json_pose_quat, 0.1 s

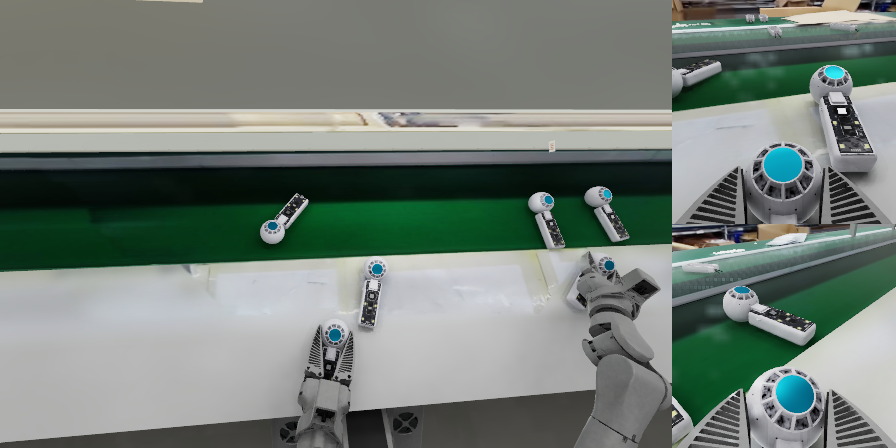R 480 -678 35, 61 -64 -46, -72 -69 -1, 66. L 340 68 34, 85 -22 -47, -25 -97 0, 65. Camera 288 116 758, 42 -9 -90, -6 -100 7
{"right": {"position": [0.480, -0.678, 0.035], "rotation": [0.201, 0.786, -0.337, 0.477], "gripper": 0.066}, "left": {"position": [0.340, 0.068, 0.034], "rotation": [0.065, 0.851, -0.108, 0.511], "gripper": 0.065}}

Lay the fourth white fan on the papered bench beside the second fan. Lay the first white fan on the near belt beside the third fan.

{"right": {"position": [0.478, -0.679, 0.032], "rotation": [0.202, 0.788, -0.337, 0.474], "gripper": 0.026}, "left": {"gripper": 0.025}}
